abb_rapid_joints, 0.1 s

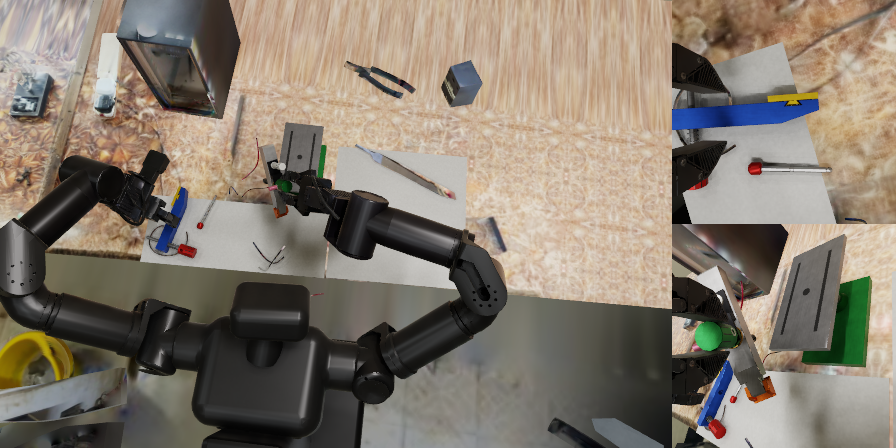R joints 41 -136 -75 -126 87 -43 -10, 407 30 235, 34 61 -72, -92 6 -38, 29. L joints 5 127 3 -114 142 64 17, 325 365 76, 4 -4 -100, -24 -97 3, 48. Camera -20 -146 1445, 28 3 -96, 13 -99 0
T_ROB_R: MoveAbsJ [41.1,-136.1,-75.1,-125.9,87.1,-43.5,-9.9], vmax, fine, tool0;
T_ROB_R: g_MoveTo 29.3;
T_ROB_L: MoveAbsJ [4.7,127.1,3.1,-113.9,141.5,63.9,17.4], vmax, fine, tool0;
T_ROB_L: g_MoveTo 48.4;

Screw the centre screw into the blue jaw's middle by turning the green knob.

T_ROB_R: MoveAbsJ [41.9,-135.3,-74.7,-125.8,90.0,-41.8,-12.0], vmax, fine, tool0;
T_ROB_R: g_MoveTo 0.0;
T_ROB_L: MoveAbsJ [5.1,128.2,2.1,-114.4,143.2,62.9,18.8], vmax, fine, tool0;
T_ROB_L: g_MoveTo 49.5;
